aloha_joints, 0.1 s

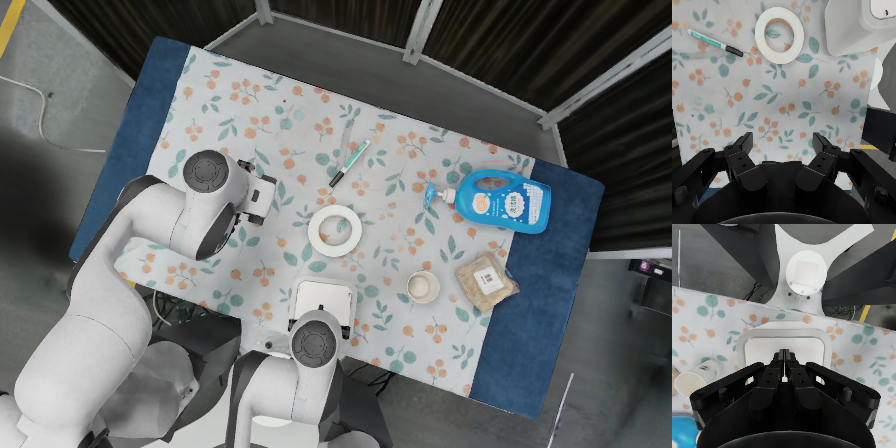R joints -2 -34 45 -163 33 133 132, 267 -43 174, 0 0 -100, -30 96 0, 2. L joints 19 -12 -24 -146 -6 135 38, 439 217 203, 1 0 -100, -99 -13 -1, 80. Camera 370 -30 1372, 9 4 -100, 42 -91 0
[0.330, -0.209, -0.412, -2.542, -0.113, 2.349, 0.663, 0.94, -0.041, -0.598, 0.790, -2.847, 0.568, 2.313, 2.305, 0.02]

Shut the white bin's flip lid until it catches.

[0.330, -0.209, -0.412, -2.542, -0.113, 2.349, 0.663, 0.94, -0.038, -0.581, 0.800, -2.861, 0.582, 2.344, 2.300, 0.00]
